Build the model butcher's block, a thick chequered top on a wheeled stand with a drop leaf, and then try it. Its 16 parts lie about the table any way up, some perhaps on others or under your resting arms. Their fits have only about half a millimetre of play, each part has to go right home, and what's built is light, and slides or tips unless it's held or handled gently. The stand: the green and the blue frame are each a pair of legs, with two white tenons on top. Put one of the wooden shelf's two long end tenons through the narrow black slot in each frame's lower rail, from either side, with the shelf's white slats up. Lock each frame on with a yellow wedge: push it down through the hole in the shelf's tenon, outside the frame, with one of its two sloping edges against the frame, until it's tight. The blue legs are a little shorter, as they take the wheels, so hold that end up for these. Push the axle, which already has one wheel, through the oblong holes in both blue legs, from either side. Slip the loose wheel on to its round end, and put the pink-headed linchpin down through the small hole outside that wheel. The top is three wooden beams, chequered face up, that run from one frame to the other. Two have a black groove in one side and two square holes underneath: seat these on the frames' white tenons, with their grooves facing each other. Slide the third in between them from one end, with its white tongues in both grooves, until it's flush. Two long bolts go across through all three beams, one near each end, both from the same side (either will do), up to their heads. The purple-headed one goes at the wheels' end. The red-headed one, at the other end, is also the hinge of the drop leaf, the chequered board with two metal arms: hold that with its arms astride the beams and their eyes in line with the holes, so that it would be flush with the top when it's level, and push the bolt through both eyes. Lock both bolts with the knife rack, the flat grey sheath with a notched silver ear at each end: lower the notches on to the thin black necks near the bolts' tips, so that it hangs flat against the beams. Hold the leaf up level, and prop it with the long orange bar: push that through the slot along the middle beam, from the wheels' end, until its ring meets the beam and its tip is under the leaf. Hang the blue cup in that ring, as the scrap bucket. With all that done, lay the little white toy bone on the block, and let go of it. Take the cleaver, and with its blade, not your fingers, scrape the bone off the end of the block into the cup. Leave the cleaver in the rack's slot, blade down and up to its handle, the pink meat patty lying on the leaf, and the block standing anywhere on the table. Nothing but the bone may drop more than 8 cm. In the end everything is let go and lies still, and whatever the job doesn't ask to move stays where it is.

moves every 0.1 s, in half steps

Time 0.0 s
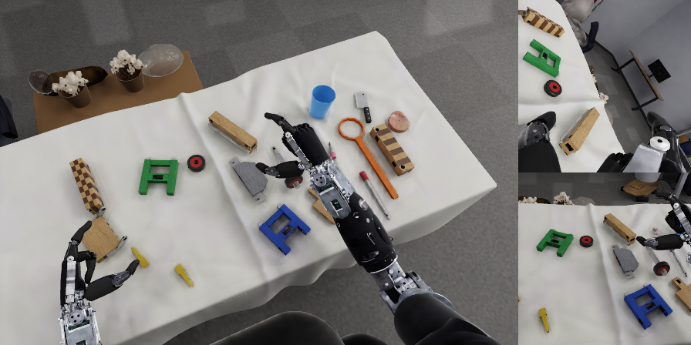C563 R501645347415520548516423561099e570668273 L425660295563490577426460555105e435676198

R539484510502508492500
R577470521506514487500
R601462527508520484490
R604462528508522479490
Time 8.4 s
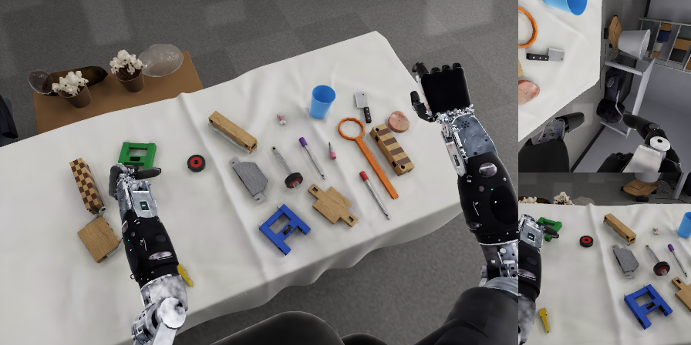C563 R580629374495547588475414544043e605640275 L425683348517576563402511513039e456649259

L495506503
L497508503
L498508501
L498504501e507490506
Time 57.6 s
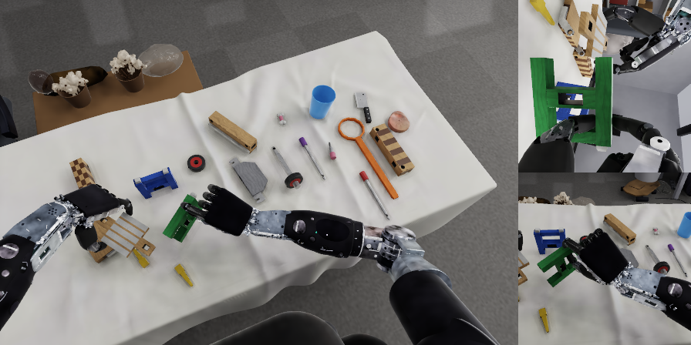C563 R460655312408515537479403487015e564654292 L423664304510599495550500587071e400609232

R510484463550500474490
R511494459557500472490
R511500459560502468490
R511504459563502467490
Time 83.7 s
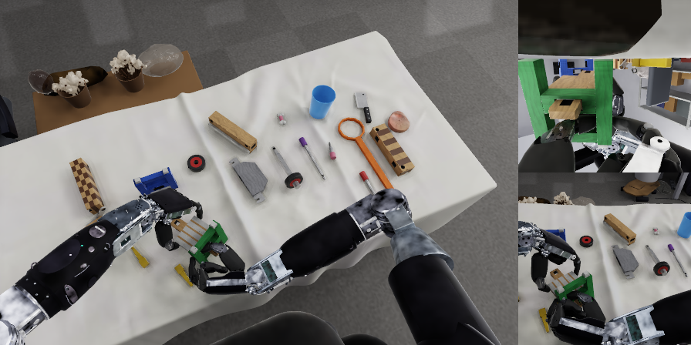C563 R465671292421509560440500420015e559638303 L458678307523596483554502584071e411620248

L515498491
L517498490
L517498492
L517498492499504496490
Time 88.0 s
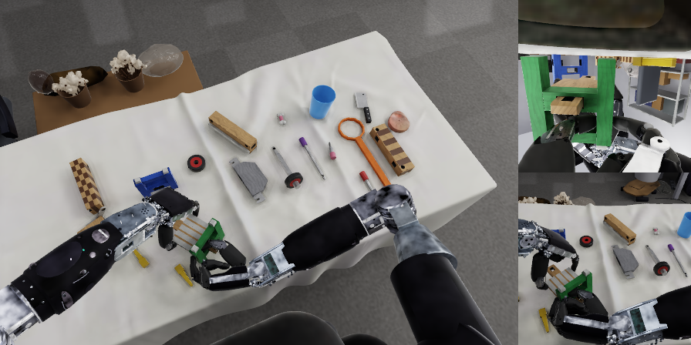C563 R466671293416508553447503415015e560636304 L456676308509599492547503588071e411616248

L493490502508496510490
L495492503504496507490
L498496501
L498496501
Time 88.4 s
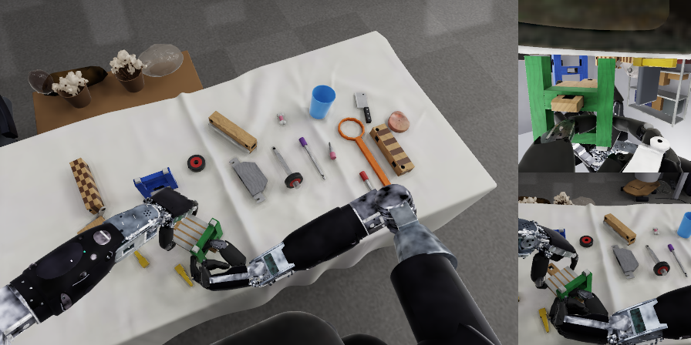C563 R466671293416508553447503415015e560636304 L456675308505600494546503589071e411615247

L498496501
L498496501
L499496502
L499498502
hold
L498494501505500505490
R500498500 L497490503507502512490
L499490504509502515490
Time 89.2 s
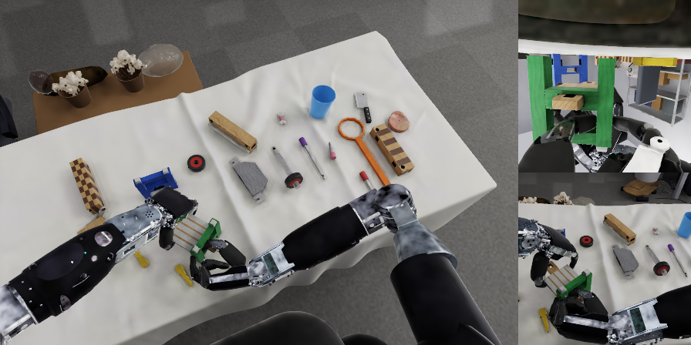C563 R465671293416508553447503415015e560636304 L455674308499600498546502589071e411613248

L499490502509500515490
L500494500504500507490
hold
hold
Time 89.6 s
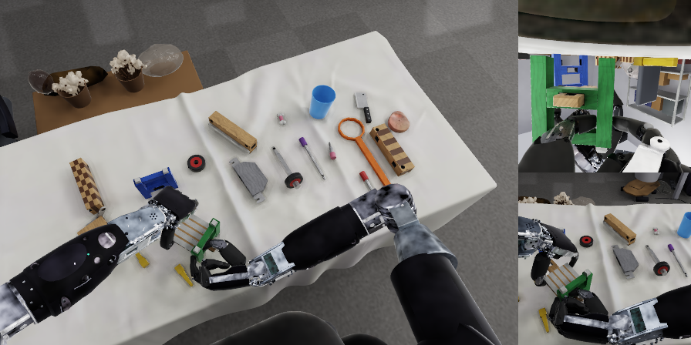C563 R466671293416508553447503415015e560636304 L455673308494600501546502589071e411612248

R500504500502500499490
R500508500505500497490
R500508500
R500506500 L499504502497500495490
R500504500 L499506502494500490490
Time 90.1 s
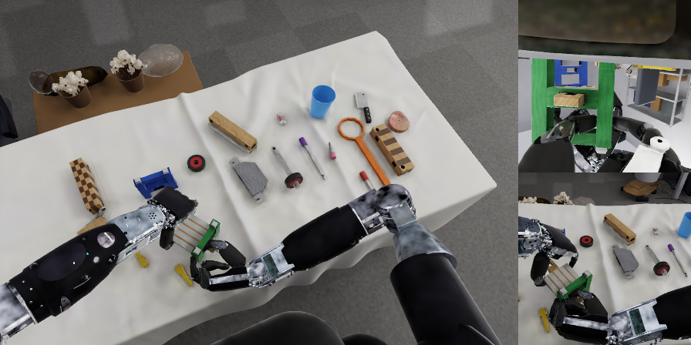C563 R465671293416508553447505415015e559636304 L455673308496600499546503589071e411612248

L499508502495498488490
L499508502496498491490
L502506501497498495490
L505504497
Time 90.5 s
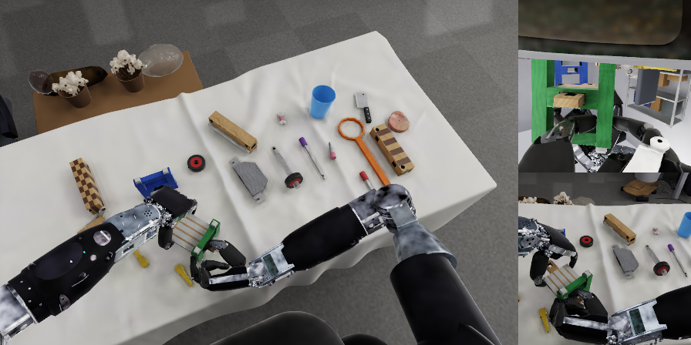C563 R465671293416508553447505415015e559636304 L455674308501600497546502589071e411613247

L507504496
L509504496
L509504496
L509504496
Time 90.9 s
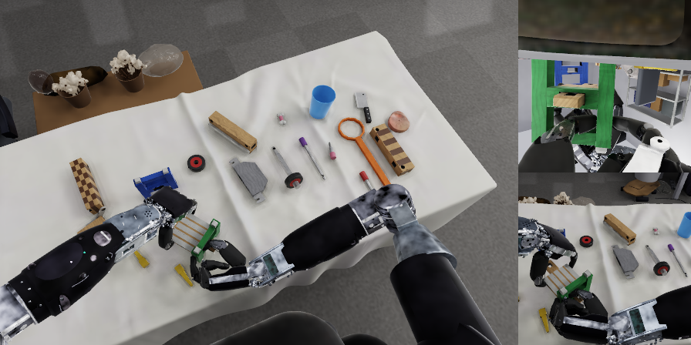C563 R465671293416508553447505415015e559636304 L455674308501600497545502589071e411613247

L509504496
L509504496
L509504496
L509504496
L509504496
L509504496
L509504496
L509504496
L509504496
L509504496
L509504496
L504502499
L502502501
L502500501500500500490
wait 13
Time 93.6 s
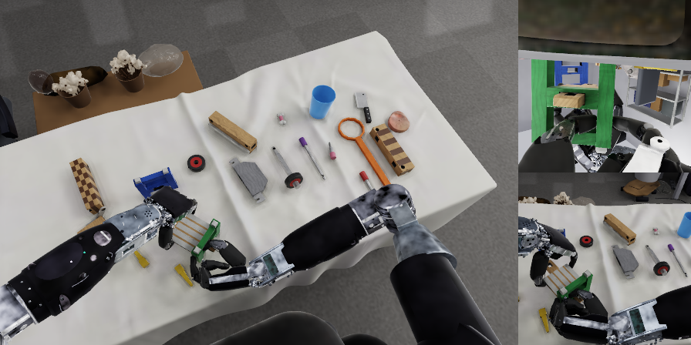C563 R465671293416508553447505415015e559636304 L455674308501600497545503589071e411613247

L500502500500500500516
L500502500500500500516
L502502501500500500512
hold
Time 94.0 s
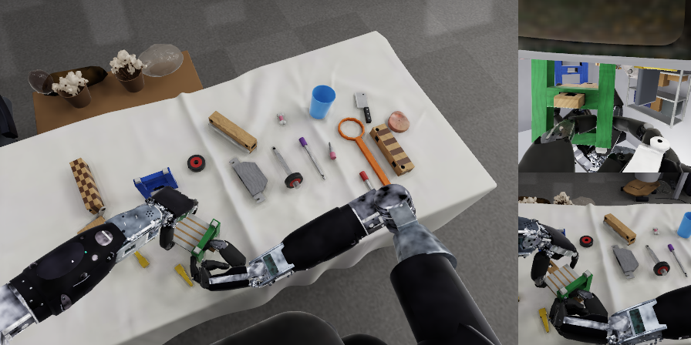C563 R465671293416508553447505415015e559636304 L455674308501600497545502589073e411613248

hold
hold
L498490499
L498482499
L498460501
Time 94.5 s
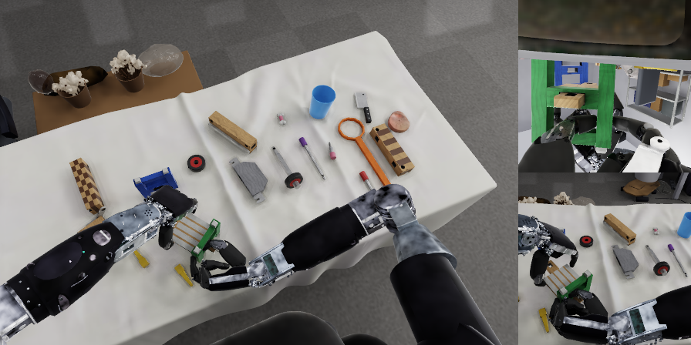C563 R465671293416508553447505415015e559636304 L455672308501600497545503589074e410612247

L498442501
L499460502
L499488502
hold
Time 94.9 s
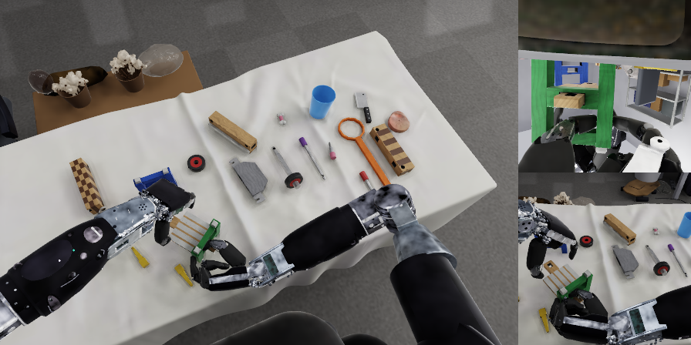C563 R465671293416508553447505415015e559636304 L455665308501600497545502589074e409609246

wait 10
L485482509500490485496
L468464518498482470500
L454466527500474461495
L451478530500470454495
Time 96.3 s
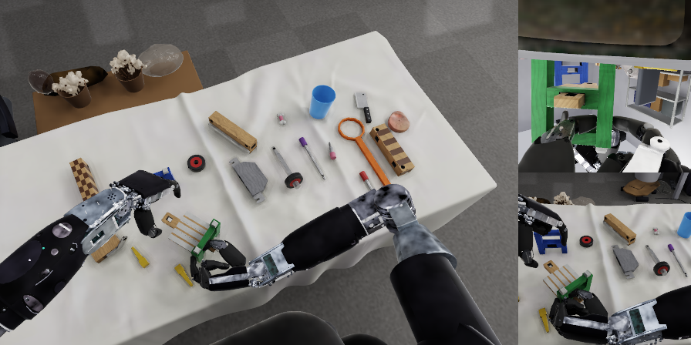C563 R465671293416508553447505415015e559636304 L449659312525597497532495595073e406611242

L446490531499466450490
L446494531500464446492
L444498531499462442490
L444500531497462441492
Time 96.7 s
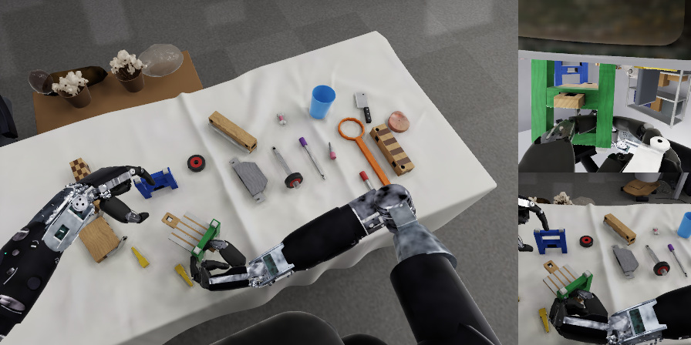C563 R465671293416508553447505415015e559636304 L438657319562578508502488599056e404619238

L447504529498462444490
L451506530498464444493
L451514530497468450491
L451520530498470454494
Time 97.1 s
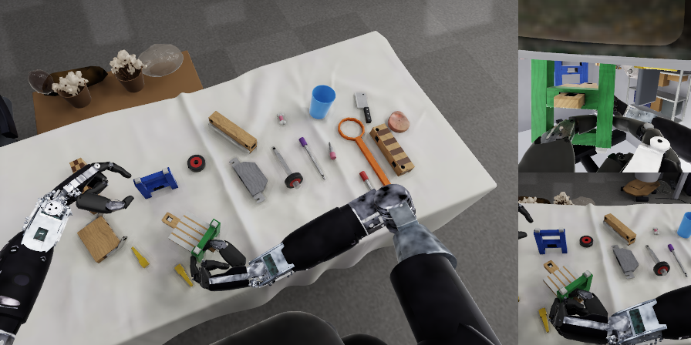C563 R465671293416508553447505415015e559636304 L427658326583549526473495596040e405628238

L466534526500476463495e525552515
L480548522499482471500
L502544515498490483500
L516534510497496495500
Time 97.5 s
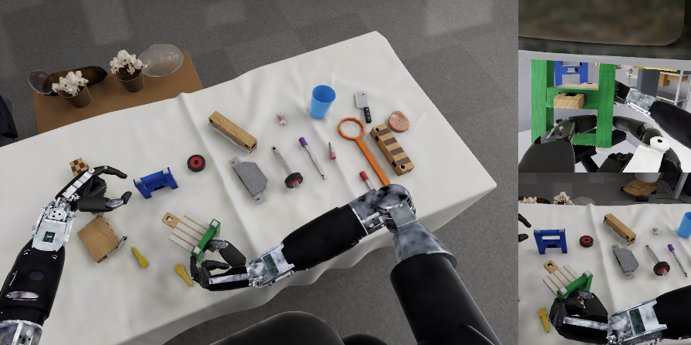C563 R465671293416508553447505415015e559636304 L424666330587534536462501592036e410636241

L513516506
L504508501
L499502502
hold
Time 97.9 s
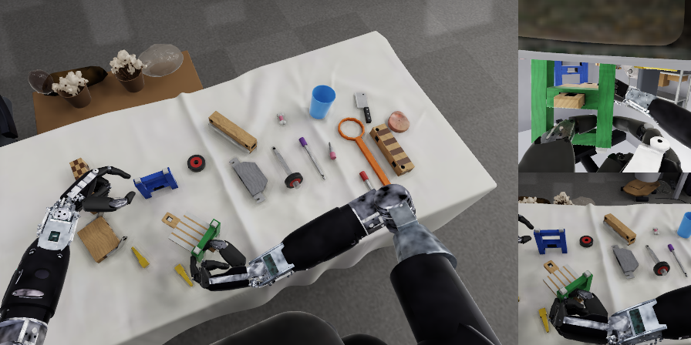C563 R465671293416508553447505415015e559636304 L424667330587534536461502592036e411637242

hold
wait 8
L504506501
L508510502
L508512502
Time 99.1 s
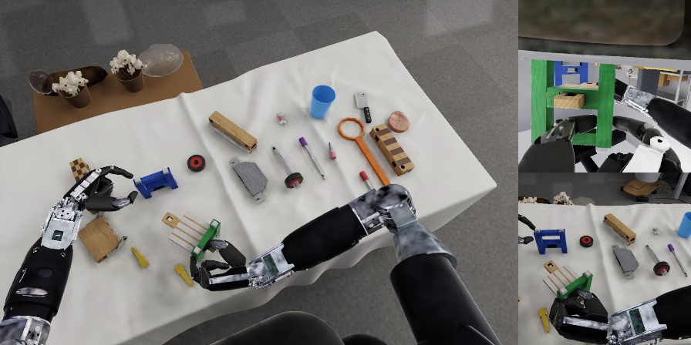C563 R465671293416508553447505415015e559636304 L425668331587534536462501592036e412637243

L506512502
L506512502
L506510500
L504510499
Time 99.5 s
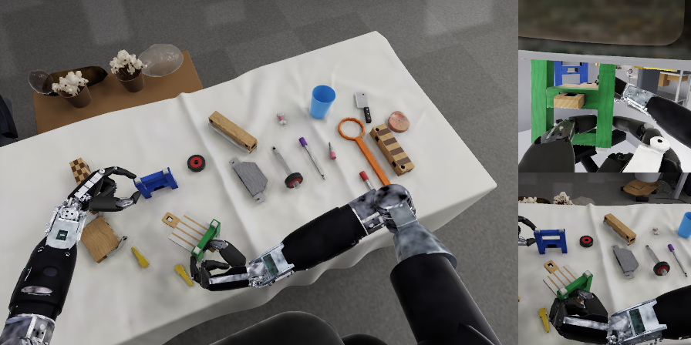C563 R465671293416508553447505415015e559636304 L427670331587534536462501592036e413638244

L504510499
L504510501
L504510501
L506510502
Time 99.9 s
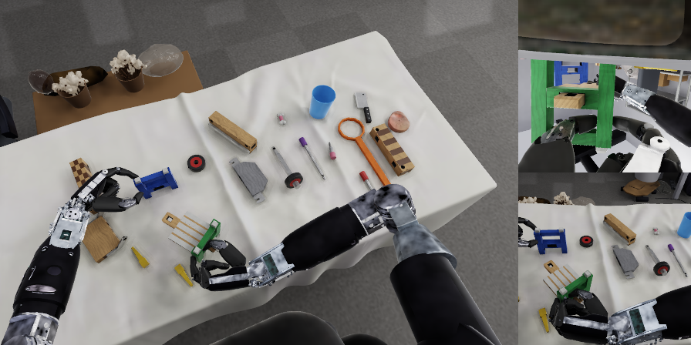C563 R465671293416508553447505415015e559636304 L428671331587534536462501592036e414639244

L506510502
L504510501502500501500
L502508499
L502508499500500500493
